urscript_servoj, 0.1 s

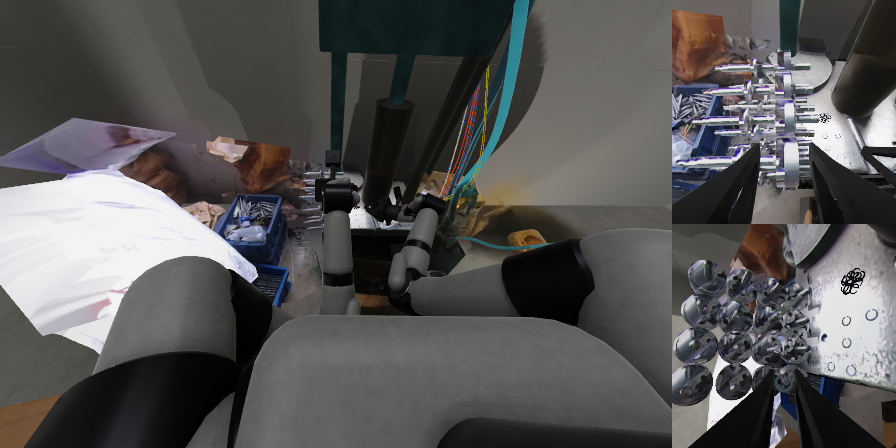R joints -7 -24 27 -97 -15 80 -58, 623 -82 115, 57 75 -34, 9 -47 -88, 17. L joints 16 -24 -28 -132 -39 70 -3, 586 60 236, 87 1 -50, 2 -100 0, 41. Torso joints 329. Base. Camera 64 59 605, 69 -2 -72, 0 -100 3
servoj([-0.1234, -0.4221, 0.4726, -1.6928, -0.2631, 1.3886, -1.0144]) # right
rq_move(207) # right
servoj([0.2775, -0.4111, -0.4885, -2.2980, -0.6850, 1.2209, -0.0565]) # left
rq_move(139) # left
set_torso([0.329])
set_base([0.000, 0.000, 0.0000])

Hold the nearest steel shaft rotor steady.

servoj([-0.1144, -0.4444, 0.5187, -1.7013, -0.2164, 1.4556, -1.0635]) # right
rq_move(218) # right
rq_move(135) # left
set_base([0.000, 0.000, -0.0003])
